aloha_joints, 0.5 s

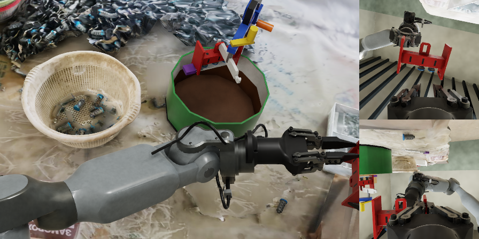R joints 61 -26 -121 99 -112 -27 73, 286 -251 166, 30 95 0, -95 30 0, 5. L joints 10 -65 53 -89 108 16 -39, 357 -237 235, -14 -96 25, 96 -20 -22, 27. Camera 9 197 851, 55 -17 -82, -9 -99 14
[0.176, -1.134, 0.923, -1.547, 1.886, 0.273, -0.686, 0.31, 1.063, -0.452, -2.119, 1.725, -1.957, -0.480, 1.279, 0.05]

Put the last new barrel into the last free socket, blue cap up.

[0.023, -0.929, 1.199, -1.857, 1.518, 0.072, -0.258, 0.31, 1.063, -0.452, -2.119, 1.725, -1.957, -0.480, 1.279, 0.00]
